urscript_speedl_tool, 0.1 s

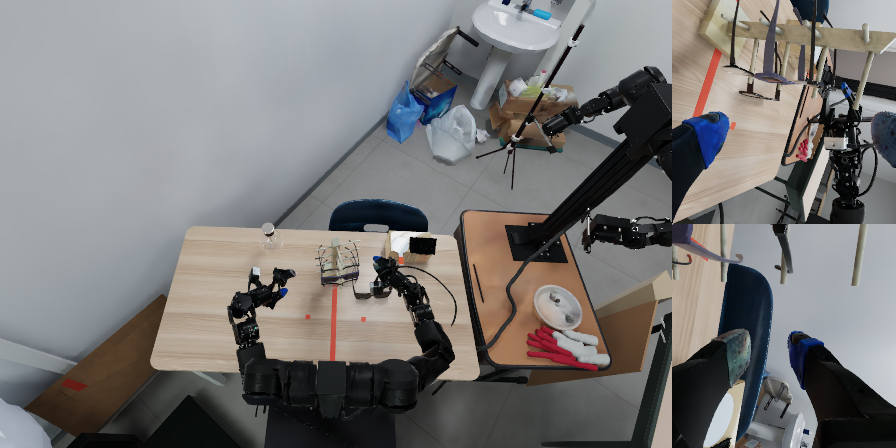R 171 1153 557, -58 30 76, -13 -95 28, 24. L -126 1120 461, 68 45 58, 36 -89 26, 92. Camera 1362, 2 85 53, 100 -3 0

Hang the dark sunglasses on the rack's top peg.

speedl(in_tool([-0.025, -0.044, -0.015, 0.02, -0.25, 0.60]), a=5) # right
rq_move(187) # right
speedl(in_tool([0.000, 0.000, 0.000, 0.00, 0.00, 0.00]), a=5) # left
rq_move(0) # left
